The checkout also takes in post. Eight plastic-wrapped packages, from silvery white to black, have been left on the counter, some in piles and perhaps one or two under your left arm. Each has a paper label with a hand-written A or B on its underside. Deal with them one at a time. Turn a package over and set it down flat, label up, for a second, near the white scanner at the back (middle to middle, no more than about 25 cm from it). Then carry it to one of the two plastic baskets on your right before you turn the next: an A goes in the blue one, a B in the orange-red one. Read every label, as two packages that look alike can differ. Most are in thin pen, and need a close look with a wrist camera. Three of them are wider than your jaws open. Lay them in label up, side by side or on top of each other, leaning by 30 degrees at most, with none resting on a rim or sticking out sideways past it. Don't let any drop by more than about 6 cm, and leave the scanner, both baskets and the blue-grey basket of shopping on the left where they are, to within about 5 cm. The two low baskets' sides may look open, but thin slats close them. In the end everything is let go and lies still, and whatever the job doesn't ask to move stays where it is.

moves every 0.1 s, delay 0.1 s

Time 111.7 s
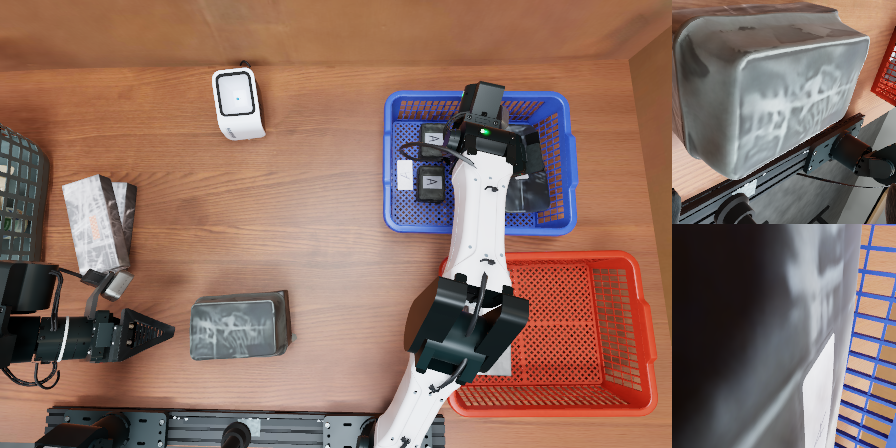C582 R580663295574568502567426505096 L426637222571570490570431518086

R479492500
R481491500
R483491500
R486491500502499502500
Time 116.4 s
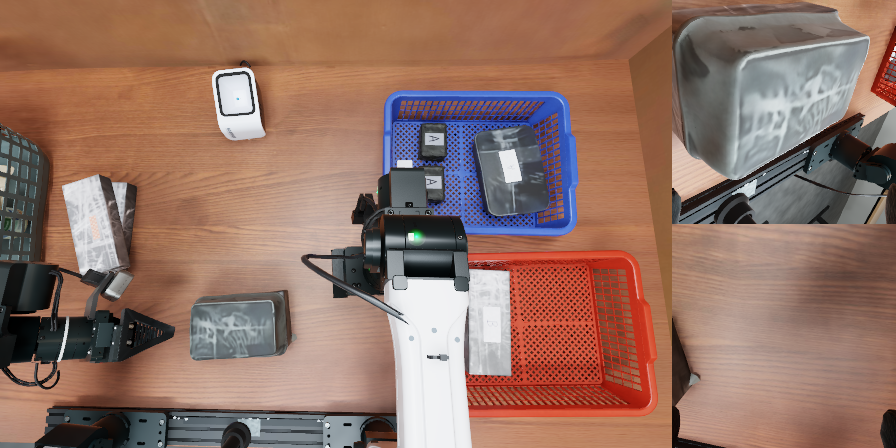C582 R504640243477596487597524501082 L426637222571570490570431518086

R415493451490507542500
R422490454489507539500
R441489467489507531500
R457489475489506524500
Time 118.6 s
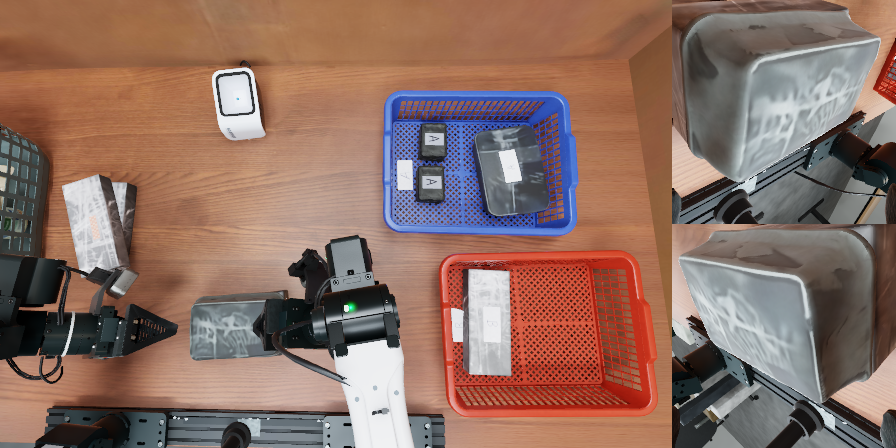C582 R471642224431568477572567483082 L426640222571569484570433524086

R490527513474500498500 L508530507471500496500
R486526514478500499500 L512528508474499495500
R478514513487500501500 L519516508483499496500
R472506510493500501500 L527507507488499496500
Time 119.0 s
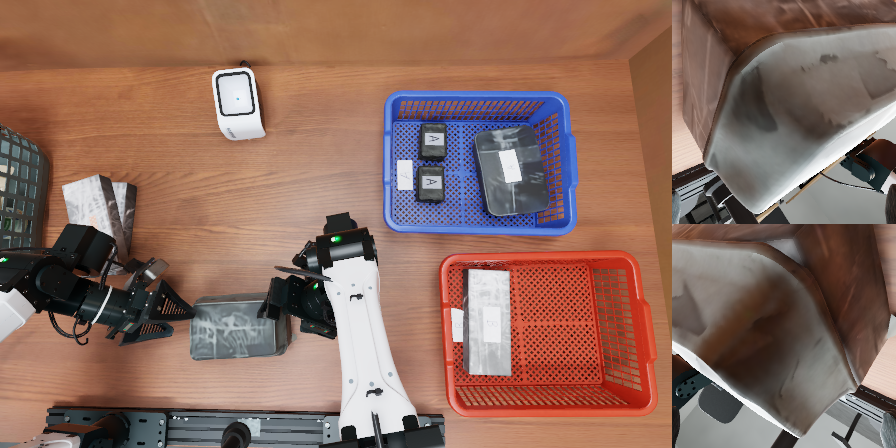C582 R469653224432558455574556462082 L428651224571560463570444543086

R469496509 L531498506494498497500
R468493510 L531495507496497498500
R474493509 L525495505495497499500
R476492509501502502500 L522493504495496498500
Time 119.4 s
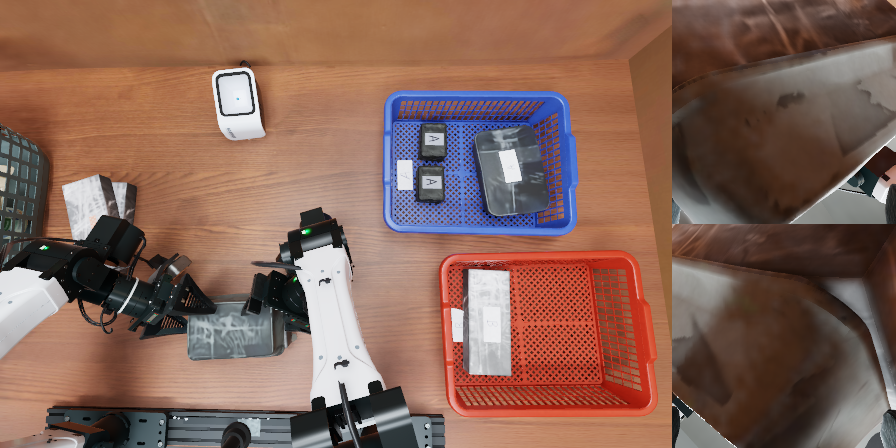C582 R462654225435557451576552460082 L435653225569559459572447544086

R477491509502502505500 L521492503496497495500
R478489509502502507500 L520490503497497493500
R479488509502502509500 L519489502498498491500
R479488509503501510500 L519489502498498490500
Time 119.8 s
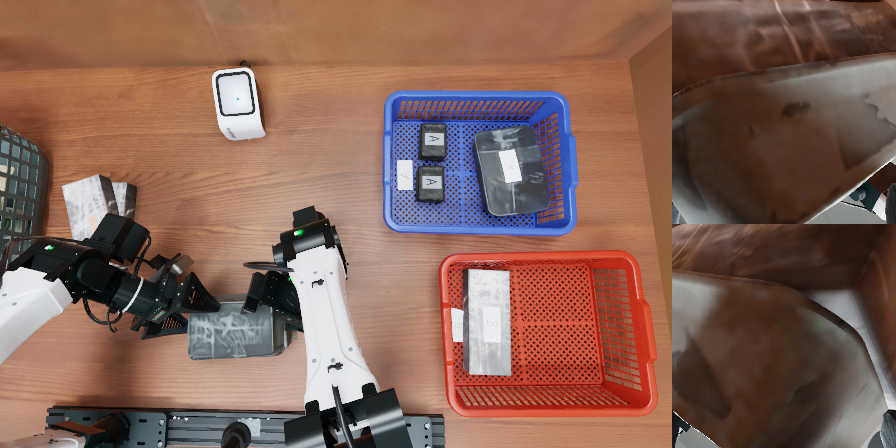C582 R461655225437560450578547458082 L435654225566562458574452546086

R479488509503501510500 L519489502498498490500
R479488509503501510500 L519489502499498490500
R479488509503501510500 L519488502499498490500
R479488509503501510500 L519488502499498489500
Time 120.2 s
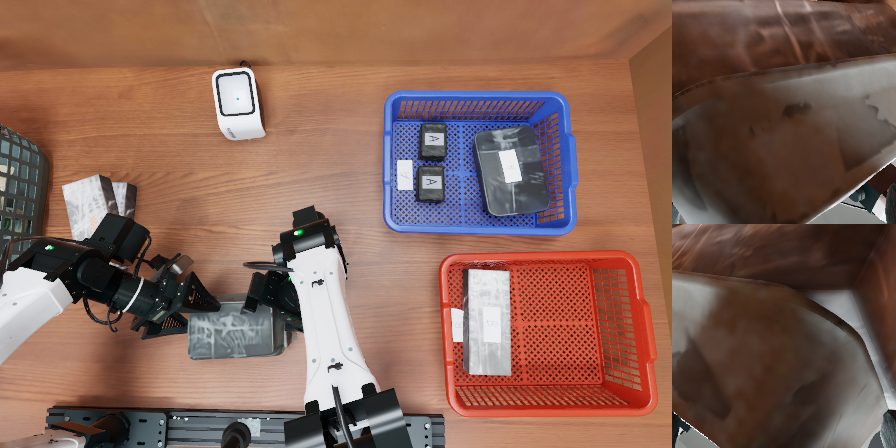C582 R461655225437560450578547458082 L435654225566562458574453547086

R479488509503501510500 L519488502499498489500
R479488508503501510500 L519488502499498489500
R479484509503501510500 L519484502499499489500
R479480509503501510500 L519480502499499489500
R479469511509501511500 L519469505505499490500
R479458515515501512500 L520459508511499490500
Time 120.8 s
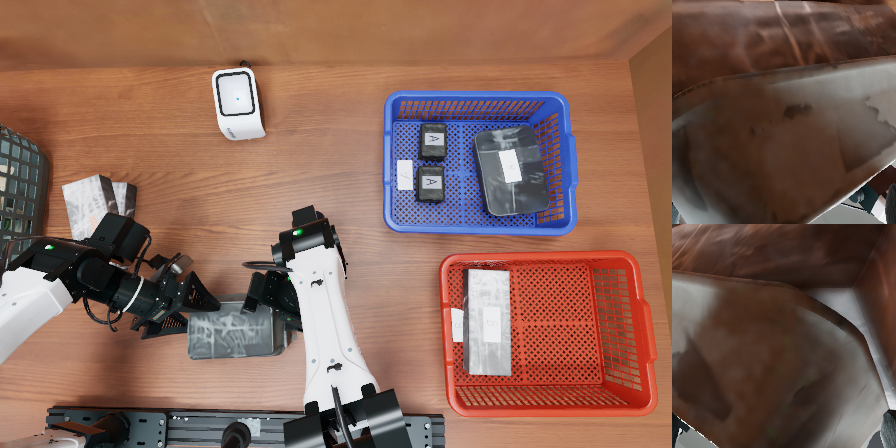C582 R461655225438561450578546459082 L435654226566563459575453547086

R480446520527501513500 L521447514522500490500
R481437525538501514500 L521440518532501490500
R482437526544500514500 L521443520538502491500
R483443520543499514500 L521449517540503492500
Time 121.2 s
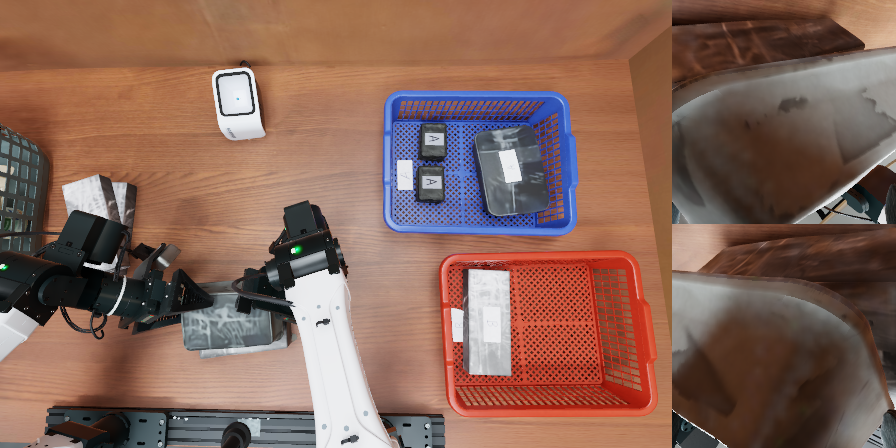C582 R462646232438572470578557474083 L436644231564573476576443531086

R484456513541498514500 L521461513539505493500
R483467507539496513500 L521473506537507493500
R483479504539495511500 L520491502535508495500
R483486504540494510500 L519502500536510496500
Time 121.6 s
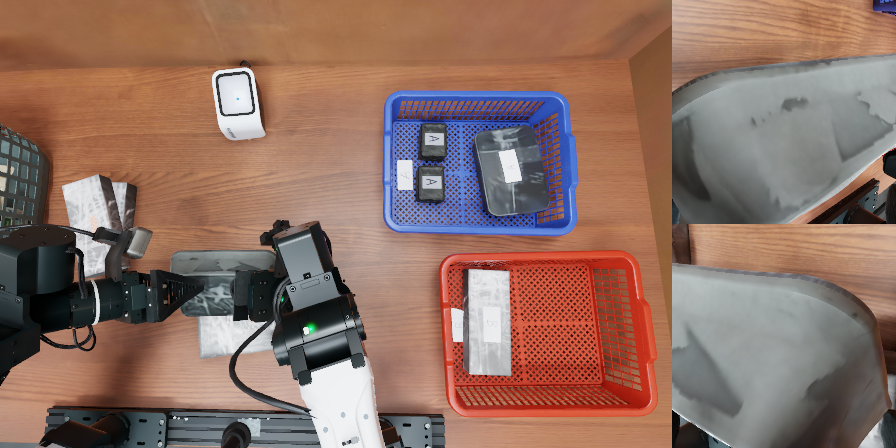C582 R463638242436576511577563505083 L437633242564575517576436498086

R483497503540493509500 L519515499536511497500
R483505504540491508500 L518525498535512499500
R484513503539490506500 L518534496533513500500
R484518502538489504500 L518540494531513501500
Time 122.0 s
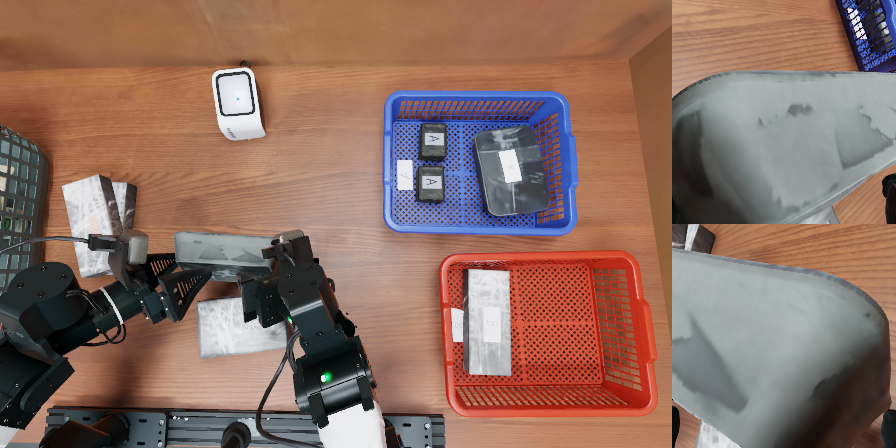C582 R464644249437562547577556531083 L438638251564558551577445467086

R484519501533489502500 L518543492525513502500
R484526499527489500500 L518550489519514504500
R483525496519489499500 L518546484511514503500
R483521494513490499500 L518542481506513503500
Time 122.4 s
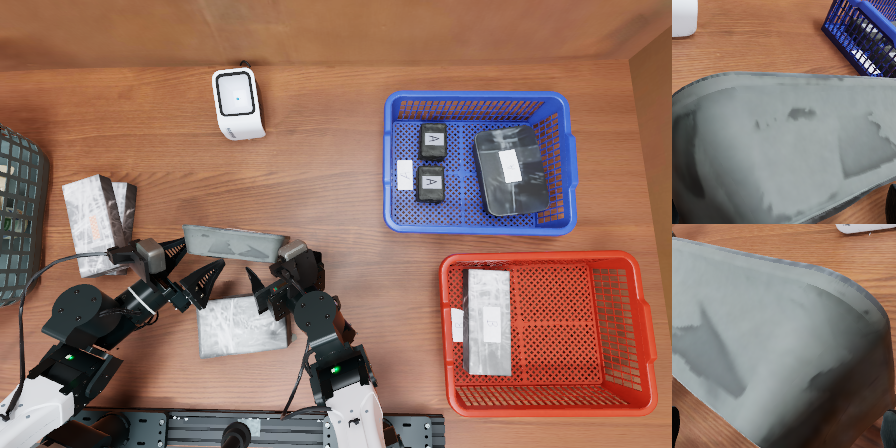C582 R464653253436541565577541549083 L439648256563538567577462449086

R483514493509490500500 L518532479502513501500
R483508493506491501500 L518526479499512500500
R484501493505491501500 L517518479498512499500
R486500492503491501500 L516512479498513499500
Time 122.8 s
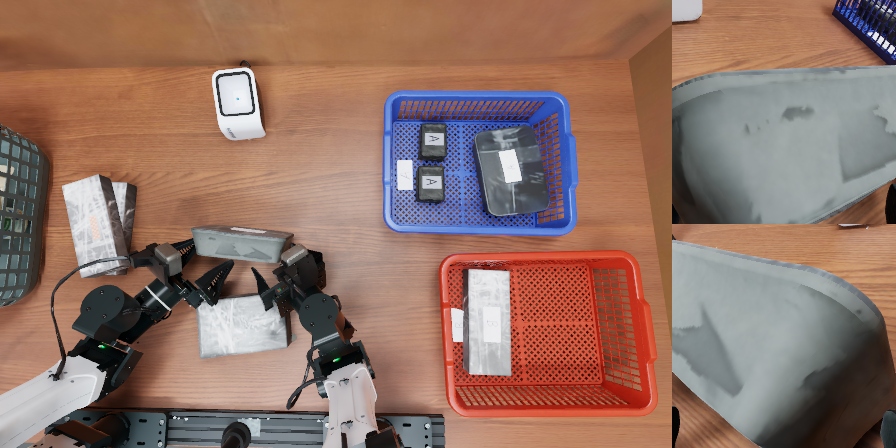C582 R464661254437538567577535553083 L438658257562537569578467447086

R493499493502491501500 L510508480497513498500
R499498494501491502500 L504507481497512498500
R509497497501492502500 L494505484497512497500
R517496501501493502500 L485505488497510498500
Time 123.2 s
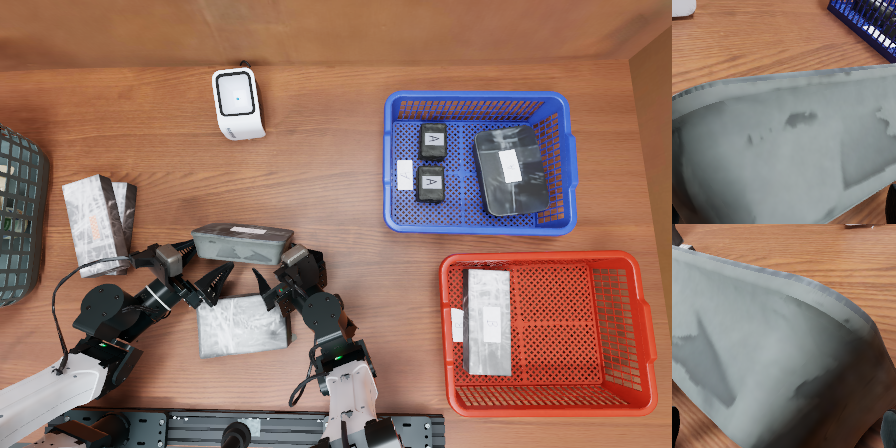C582 R464661253434537565575535556083 L438659256566536566575467443086

R521492504500495501500 L481501492495507499500
R521487507499497500500 L480495495494505499500
R513469511495497501500 L488478500491504498500
R507454518493498501500 L493464507489503497500
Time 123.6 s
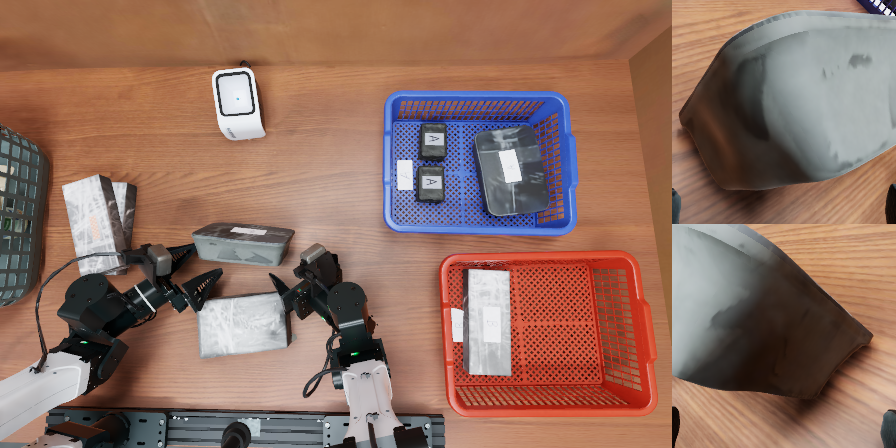C582 R471666250432547556573544552083 L432663253568545557573459445086

R502443525490499502500 L498456511484502496500
R501442527486500502500 L499455513478501496500
R501450528478500502500 L499461515471500496500
R502454529474501502500 L498465518467499495500
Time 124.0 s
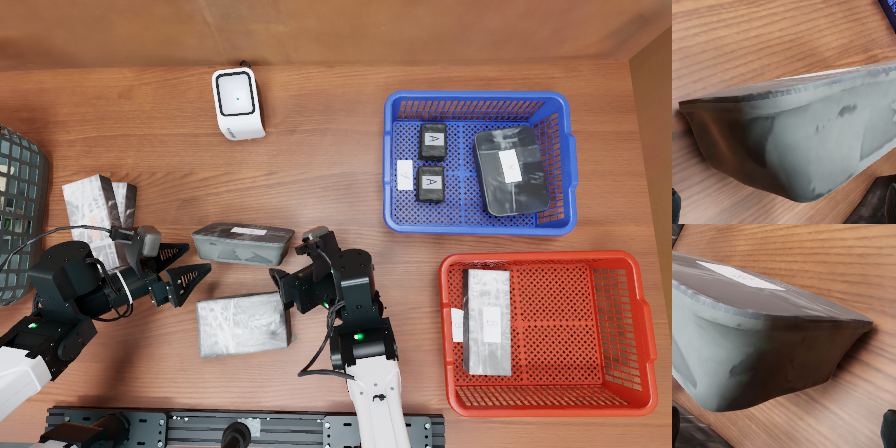C582 R472658251431562538573558537083 L430654254569561538572445459086

R502464532469501502500 L498476521463498495500
R502476531465501501500 L498487520459497495500
R501487532466501501500 L499496520460497495500
R501494532470501502500 L499501521462497495500
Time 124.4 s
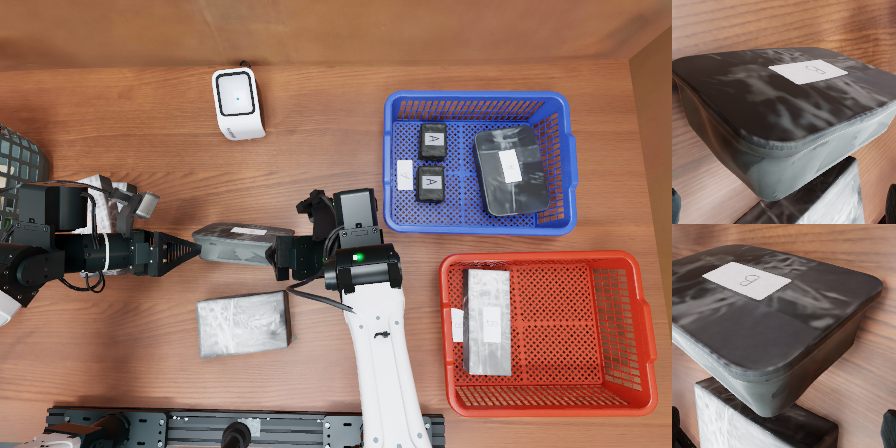C582 R473650255431573503573569502083 L430647258568573505573432491086

R501498528479501502500 L500504517471497496500
R502499524487500502500 L500506514480497496500
R502496518497500502500 L500501509489497497500
R502494516504500502500 L500499507495497497500
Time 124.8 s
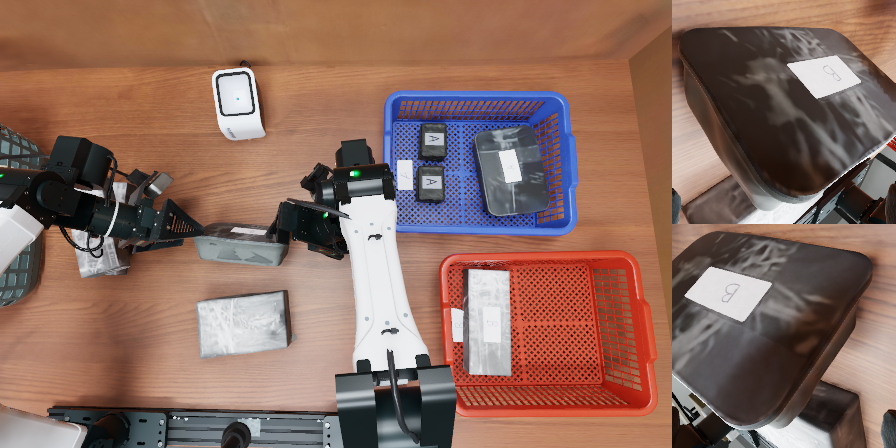C582 R473652260430569480572566479083 L430649262568570481573433514086

R503493512505500502500 L499498504498497498500
R503493511505500501500 L498499502498497498500
R504494511505500501500 L498500501498498499500
R504495510505500501500 L498500501498498499500
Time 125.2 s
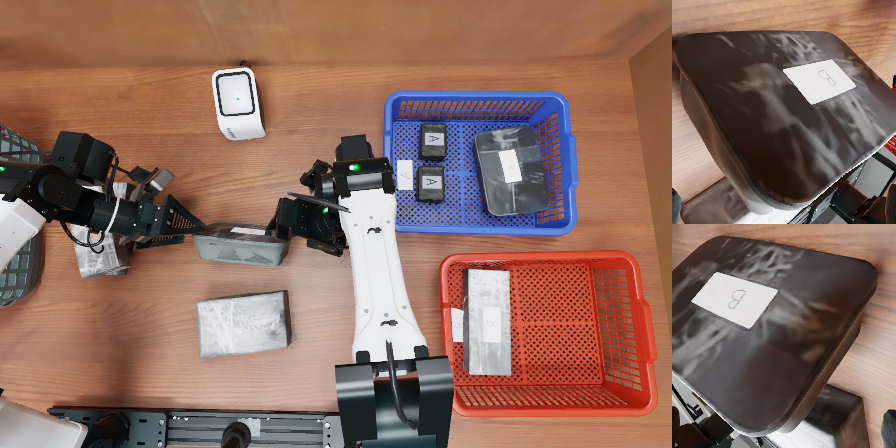C582 R472651262430568480571567479083 L430649263569570481572433515086

R503497508504500501500 L499500501498498499500
R502499504
R500499502
hold
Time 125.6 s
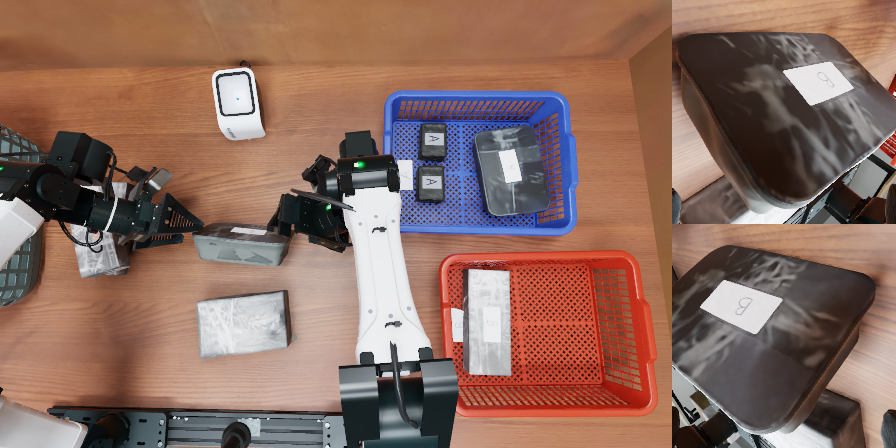C582 R473650263429569483571568481083 L430649263570569481571432517086

hold
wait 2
R498504499498502500500 L500504500498502500500
R497507497496504500500 L501508501495503500500
R491514492491507500500 L504515502493506500500
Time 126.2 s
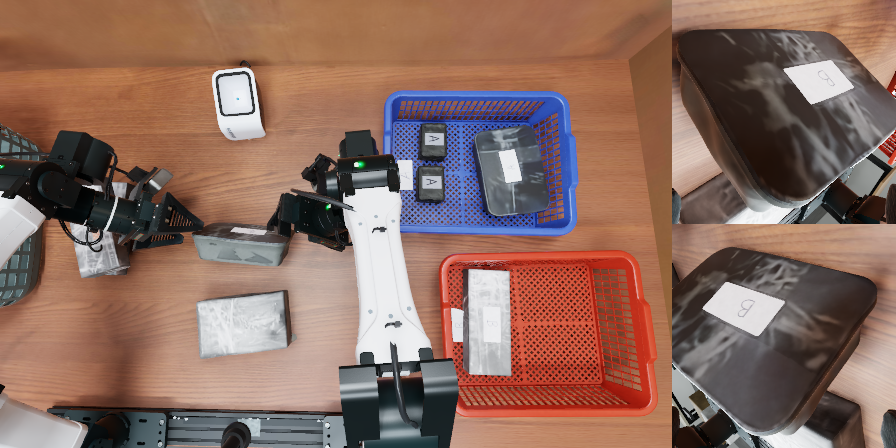C582 R473650264429569484570569482083 L430649263570568479572433520086

R486521485485509499500 L507520502492509500500
R479518484484509499500 L515516501494509499500
R471512486485507499500 L521511501498509499500
R466506488488505499500 L530501499501507499500
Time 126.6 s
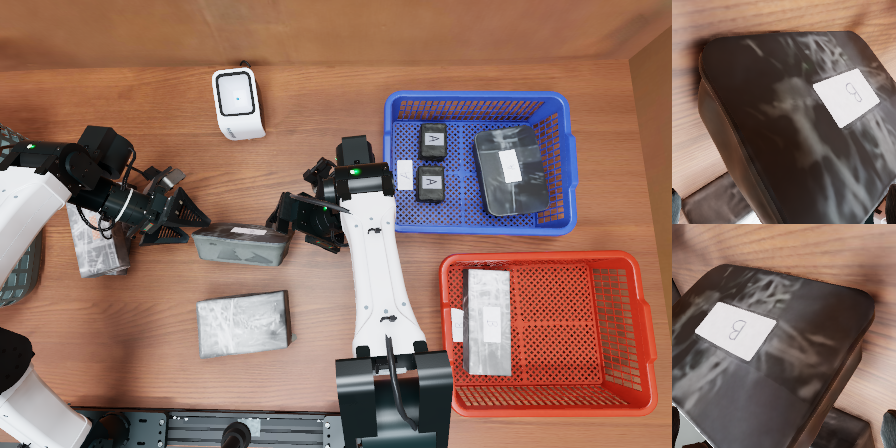C582 R470654264427567485568568473083 L431655265568565467573436525086

R466504490490503499500 L534496498502505499500
R473502491491503499500 L529494497501503499500
R478501493493502499500 L523495498
R479494493496500500500 L522487499503501498500
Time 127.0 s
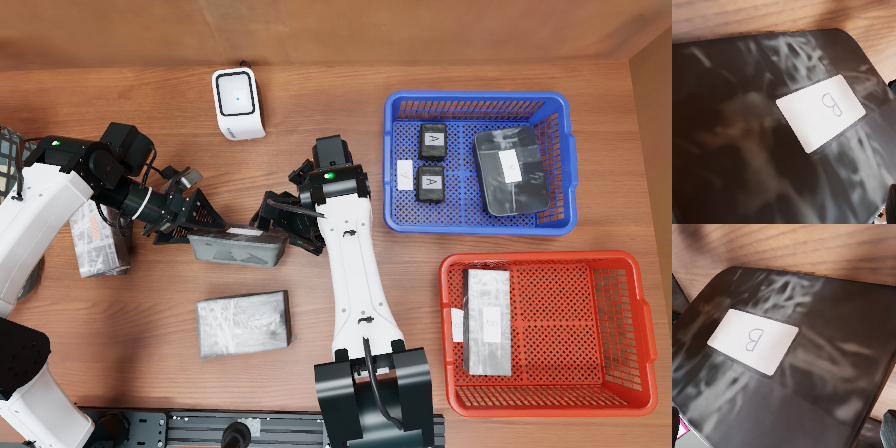C582 R464654264428567484568565466083 L436655264566566464575438523086

R479486493499499501500 L522480498504502496500
R480476494509497502500 L522470499514502495500
R480466495518496502500 L522459500524502494500
R481460495530495501500 L522454498534502493500
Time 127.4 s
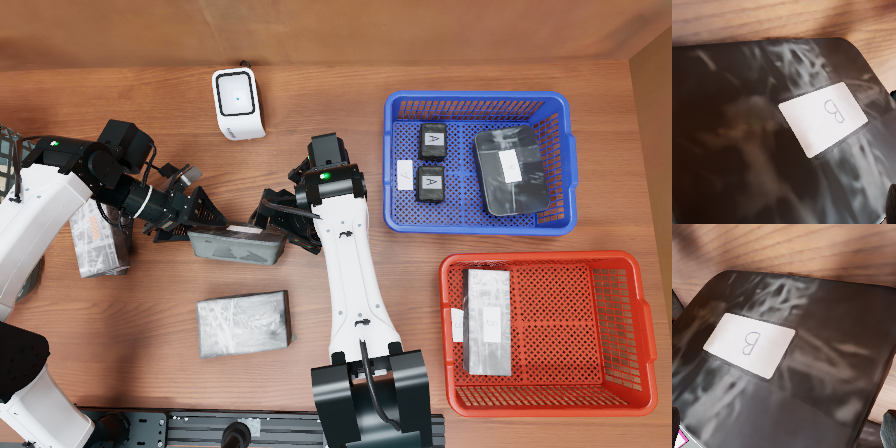C582 R464654266430570488570564468083 L436655266564570470576439520086

R482458491536494501500 L522453493539502492500
R483469488539493501500 L522465489540502492500
R483483486539492500500 L522478485539503494500
R484501484537491500500 L523495483537504495500
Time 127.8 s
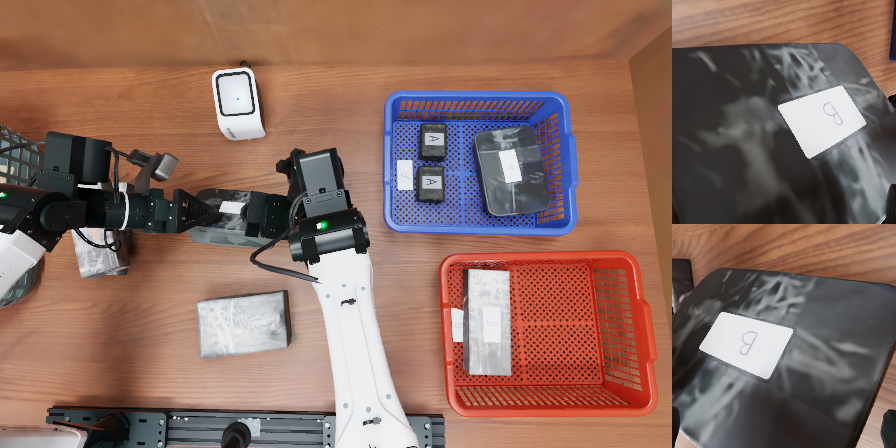C582 R464645271433571521573568500083 L437646272567574510574434489086

R485512484537490499500 L523507482536504496500
R485523483536489499500 L523519481534505497500
R485529482534489499500 L523525481533506498500
R485531481529489498500 L522528481528507499500
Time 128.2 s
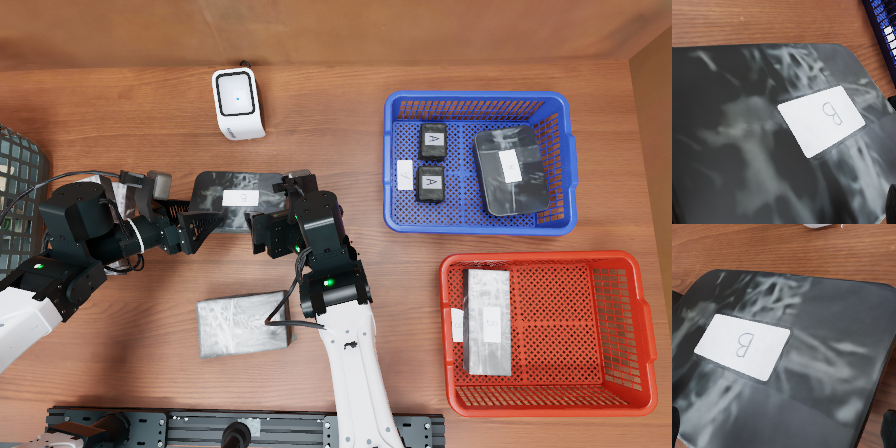C582 R464650274435557551575557533083 L438651274567559545574444463086

R484536482523489498500 L521531481523507501500
R483541479511490498500 L520535480513508502500
R483539477503491498500 L520534479506509502500
R487524479500491499500 L515520483504509501500
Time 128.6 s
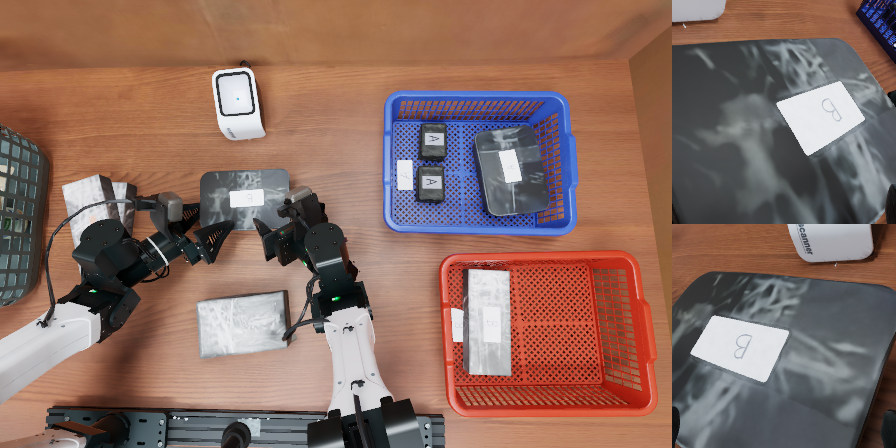C582 R465659275435543563576542549083 L438661274566546560575455452086

R491513483500492500500 L510509486504509501500
R502512484498492501500 L500503488503509500500
R513511487496493501500 L489500491502509500500
R518510489495494501500 L483499493502508500500
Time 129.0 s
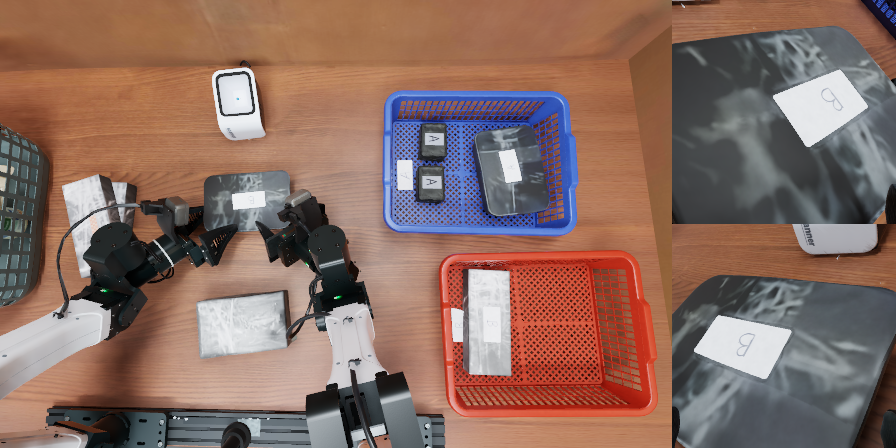C582 R465662275433541562574540554083 L438664273567545558574456449086

R521506494497497500500 L480498497502505500500
R514502496498497500500 L486496499503504501500
R508500496 L493495499502504501500
R504497498499498501500 L497493500503503501500
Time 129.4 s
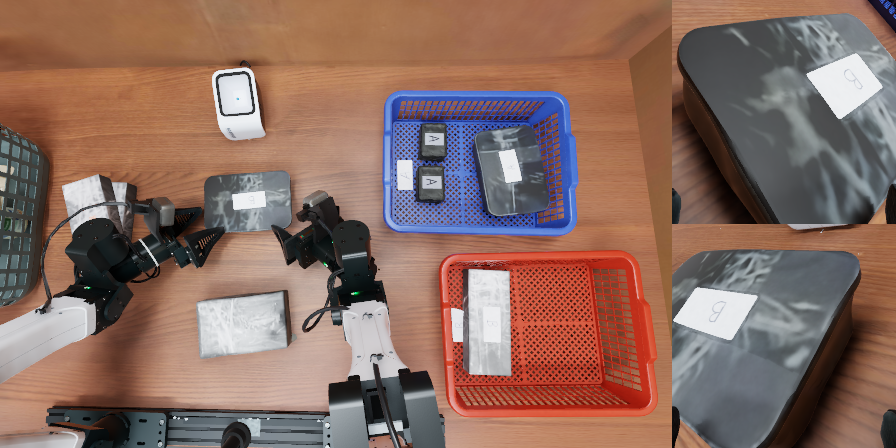C582 R472665273431544558573543553083 L432666272570546555571453448086

R503495500 L498491501503502501500
R502494500 L498492501503502501500
R501494500500500500500 L498491502504501502500
R501495501 L499490503505501502500
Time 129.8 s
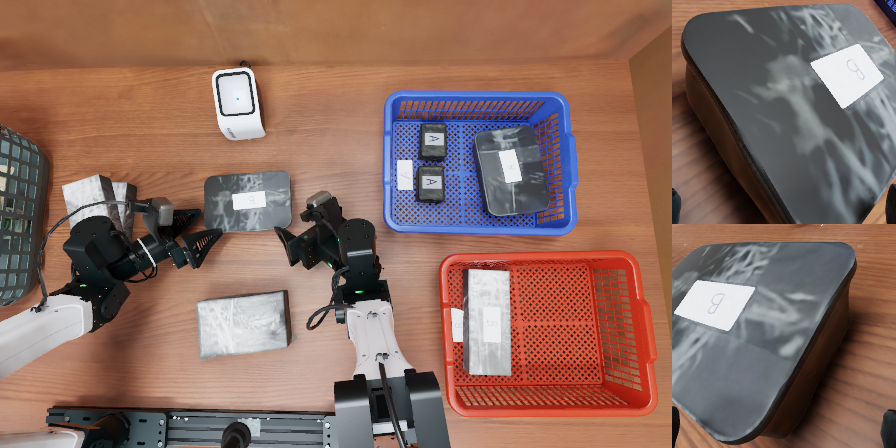C582 R473665273430545556571545554083 L431666272571547552570452448086

R501493502 L499490503505501502500
R500492502 L499490503505501502500
R500493501 L499490503505501501500
R500493501 L500490502505501501500
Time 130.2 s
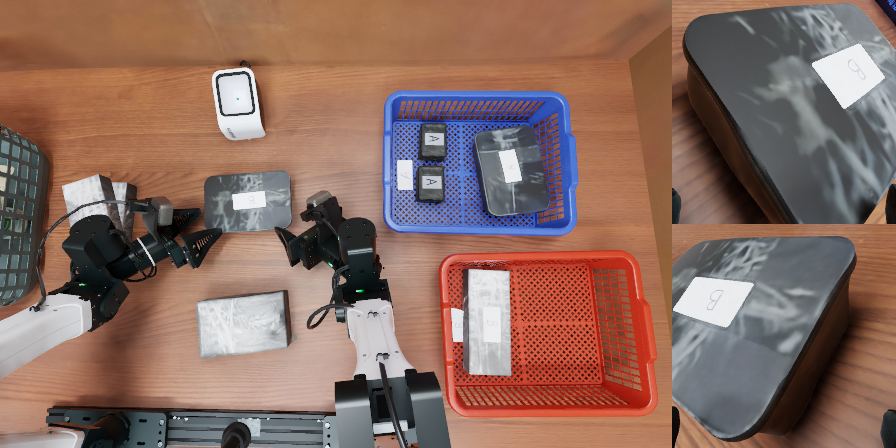C582 R473666273430545555571545554083 L431666272571547552570452447086

R500493501 L500491502504500501500
R500494501 L500492501503500500500
R500496501 L500496501
hold
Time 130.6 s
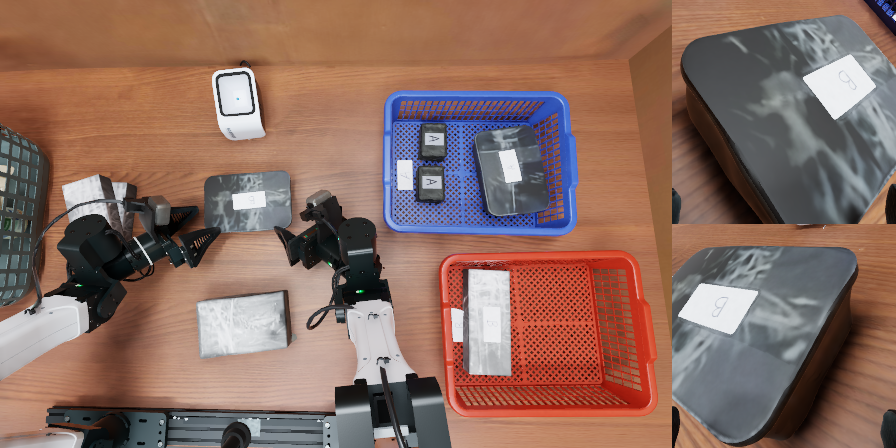C582 R473664273430544556571545554083 L431664272571546553570455445086

hold
hold
hold
hold
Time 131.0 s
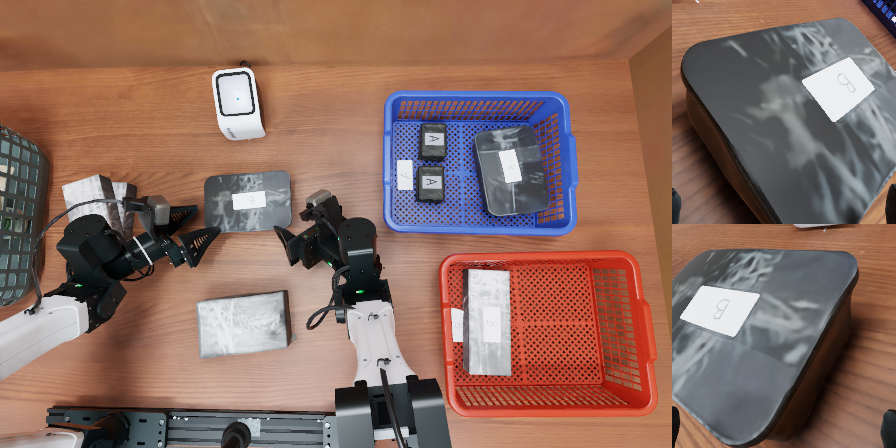C582 R473664273430544556571544554083 L431664272571545554570455445086

L500502499
R498500502500499500500 L501502500499498500500
R496500505500497500500 L501502500499497500500
R489499508500495500500 L505502500498494500500
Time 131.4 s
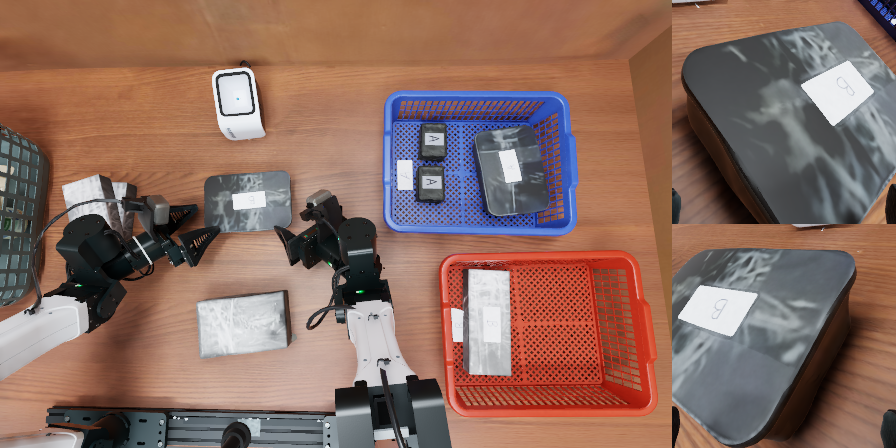C582 R473664273430545556572544554083 L431663273571545554570456445086

R482498510501493500500 L509503500498492500500
R474500504500493500500 L519503497497494500500
R467505496499493500500 L526503496496495500500
R467509492497495500500 L526502497496496500500
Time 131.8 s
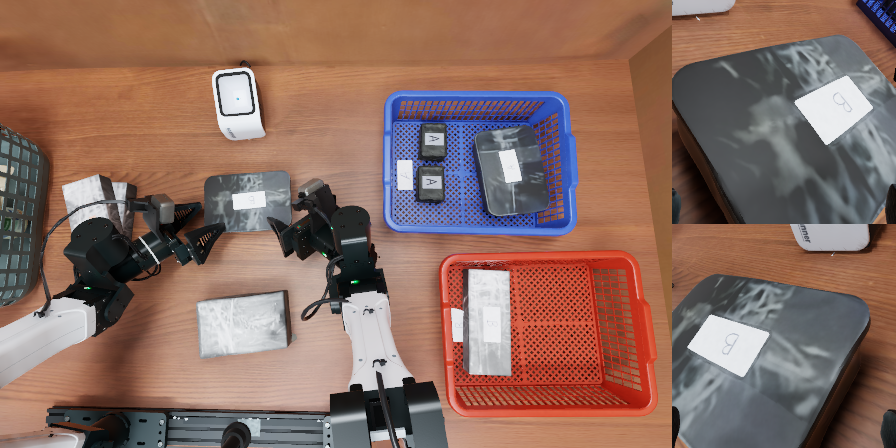C582 R469660277428543554569543558083 L434662274569544558573456447086

R472510494497499500500 L524500498497496500500
R478507495496499501500 L519495499
R478504492495497501500 L519490497
R480494488491495502500 L519480494495504497500
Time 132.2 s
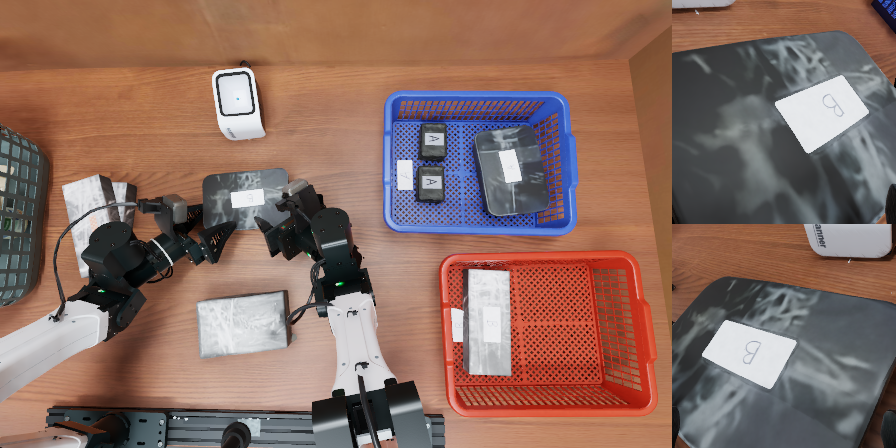C582 R464660278431544557572540557083 L437663274563547562578458454086

R482484485487495502500 L520470492492505496500
R483473481477495503500 L521458490483506494500
R484462482472496504500 L521450490476506492500
R484456485468497505500 L521448490470506490500
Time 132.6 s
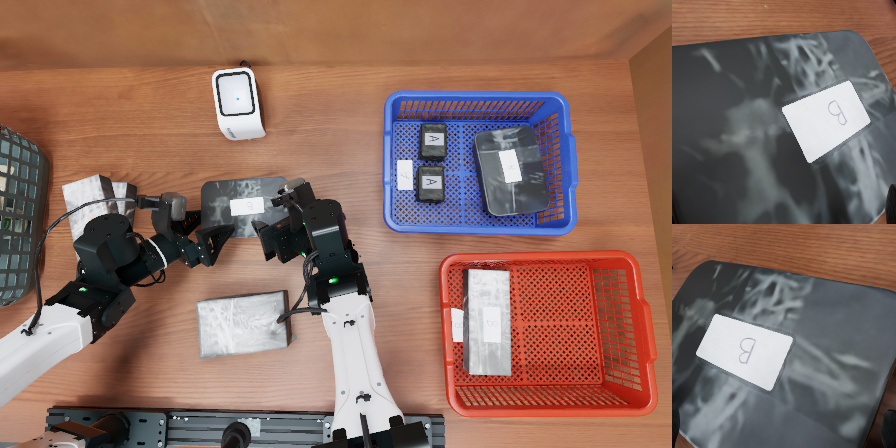C582 R464658273433559545574549545083 L438659270561561551579451464086

R484453487466498506500 L520450491467505488500
R488463490464501505500 L516464491463503489500
R490475493462502505500 L514476492460502490500
R493497494458503504500 L511496492457501492500
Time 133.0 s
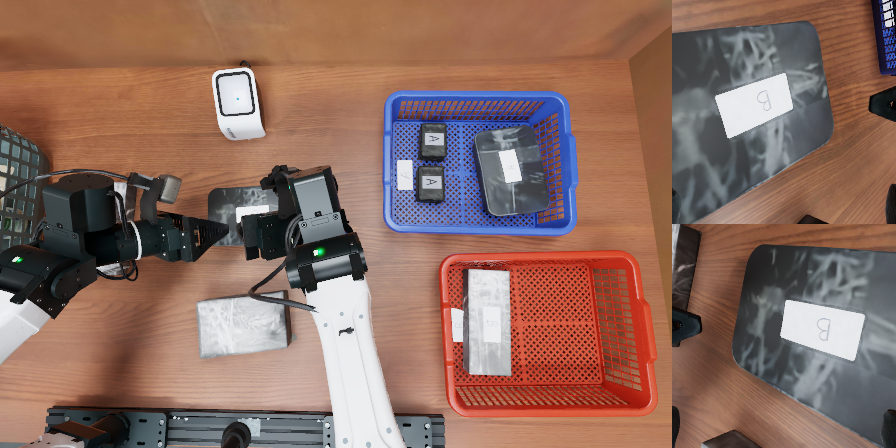C582 R462643266433572517574564520083 L442643265566572520575436484086

R494511493456503503500 L509506493456500493500
R497518495457504503500 L509513493457500493500
R498521497458504504500 L510517494458500493500
R497526499466504505500 L509523496465500494500
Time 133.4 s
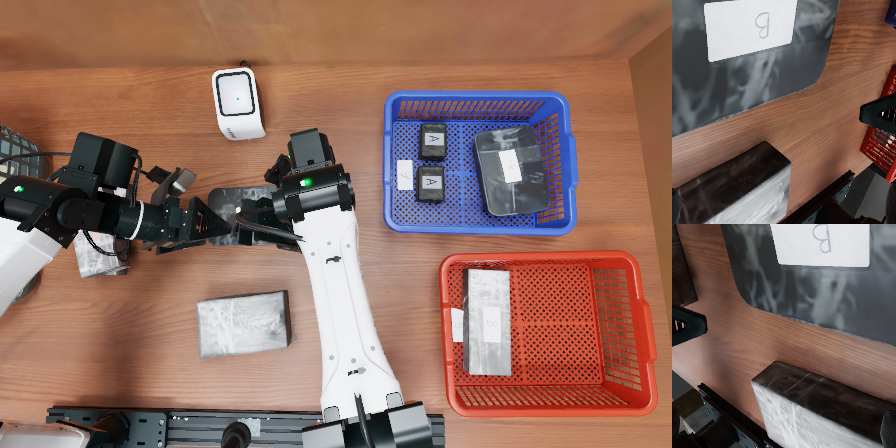C582 R462644261434572481575564484083 L444644261567572482574435518086

R496530502474504505500 L508526498473500495500
R496529503485503505500 L505526500484500496500
R496528504492502505500 L504526501492500496500
R496525504496502505500 L503523500496500497500
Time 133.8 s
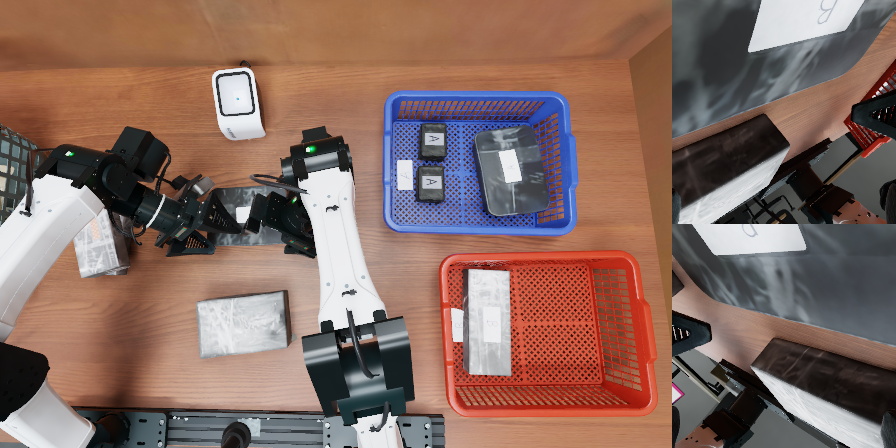C582 R462652260432565465574558465083 L445651260568563463573442535086

R497525502496502505500 L502523499496500498500
R500523498494501504500 L500521495495500498500
R503520497493501504500 L496520493494501499500
R512518499494501504500 L487517495494501499500
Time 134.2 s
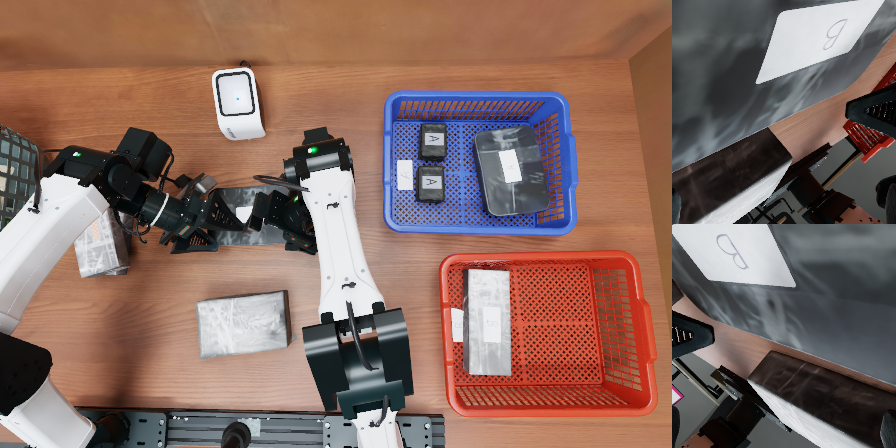C582 R462655261432565467573559466083 L445654261569563465572440534086

R520516501496501503500 L479516497496500499500
R527515501497501503500 L472514498
R529514501498500503500 L470511497498501500500
R527503499502499502500 L473501494502502501500
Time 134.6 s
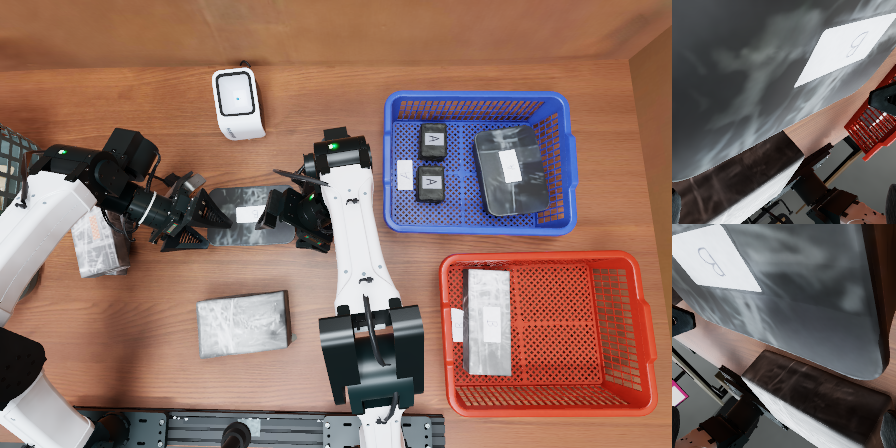C582 R468655263430564468571561465083 L439654263571562466570438535086

R524493497506498501500 L476490493507503501500
R516481494511496500500 L473474490509502501500
R510468492516493500500 L469457490512502501500
R503469492520486498515 L469462484511501501500
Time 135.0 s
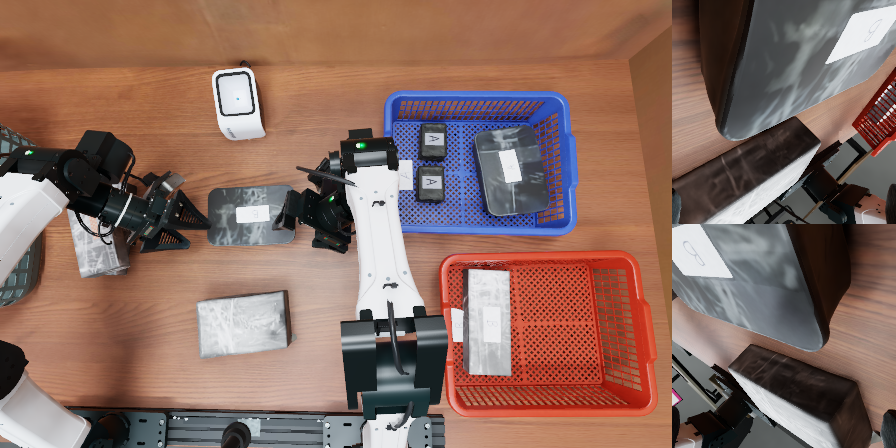C582 R475651262430566472572563470083 L430650262571564470571436531086

R498479491521479495515 L471476477508501501500
R493492490524470490507 L487498456506500502500
R488495491528462487500 L500512441505498503500
R487493492532458486500 L510516427506496503500
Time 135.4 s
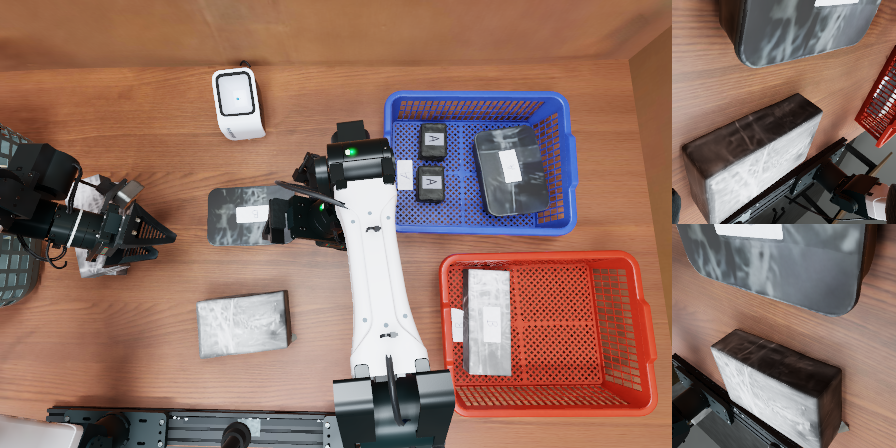C582 R475644260438575475578562493096 L422642257572567479570433525086

R489492494534456486500 L516516419505494502500
R491494495534455485500 L517516424502494501500
R492498495532454484500 L515516433499493500500
R493504493530455482500 L510513455496494500500
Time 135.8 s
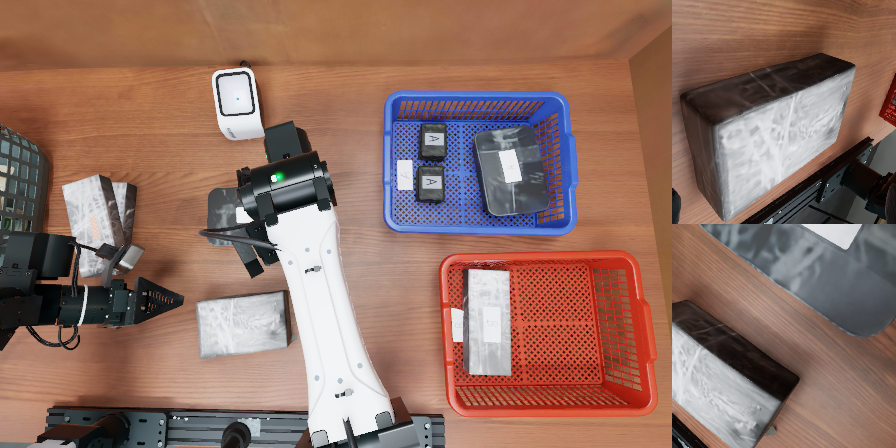C582 R468640257464592483576539553096 L425647230571570494570430517086

R495509491529455481500 L507510470494496500500
R495512490528455479500 L504508486494497500500
R496513490528456478500 L503508490494498501500
R497514491526460478500 L502506492495499501500
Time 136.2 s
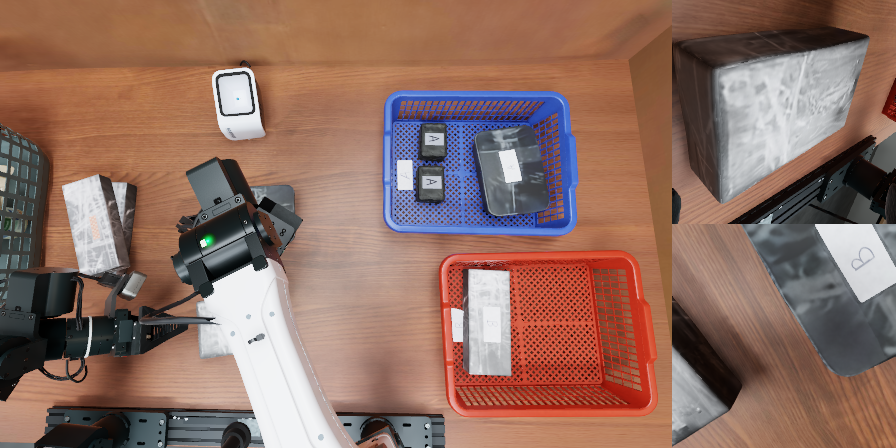C582 R462641255484599505546503589096 L426648222572569497569430520086

R499515492523464478500 L502506493496500501500
R502514495517473481500 L502506493496500501500
R505512497511481485500 L502506493496501501500
R506509499506489489500 L501505495497500501500
